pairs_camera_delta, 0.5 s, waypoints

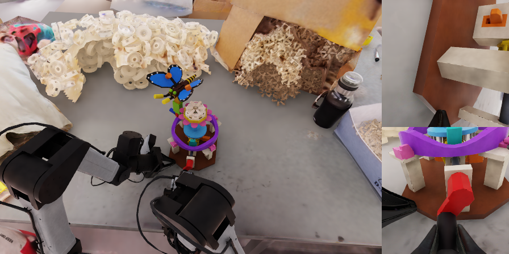R -22 165 786, 12 -64 76, 99 14 -3, 16. L -67 123 838, 78 6 62, 52 -60 -60, 0. Camera 761, 0 -61 -80

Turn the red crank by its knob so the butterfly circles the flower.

R: position x=-25 y=-16 z=-12 rotation rx=+2.5 ry=-4.1 rz=-0.8 grip=-15 | L: position x=-12 y=+26 z=+7 rotation rx=-1.8 ry=-1.3 rz=+0.5 grip=+1
